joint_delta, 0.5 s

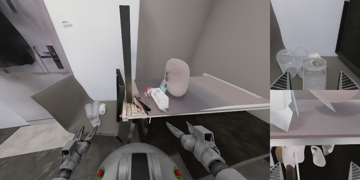R joints -128 3 8 -163 4 -18 7, 332 -252 191, 92 2 -39, 3 -100 1, 119. L joints 90 76 40 -108 -30 -57 56, 364 368 97, 99 5 -12, 5 -100 0, 90. Base. Camera 37 26 648, 84 0 -55, 0 -100 0

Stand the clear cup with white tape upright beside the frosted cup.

L501499501501498503498502 B500500500
